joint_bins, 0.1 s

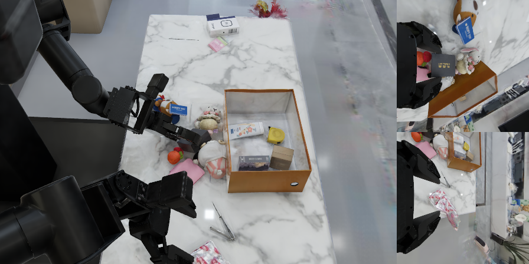R joints 17 -61 16 -129 -80 27 -47, 368 -281 187, 62 0 -78, 0 -100 0, 82. L joints 14 5 -41 -85 64 -31 38, 333 69 38, 69 9 -71, 65 -52 56, 73. Camera 385 -550 911, -3 60 -80, 100 5 0

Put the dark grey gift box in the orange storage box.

128 128 128 128 128 128 128 255 133 132 127 117 126 128 133 187
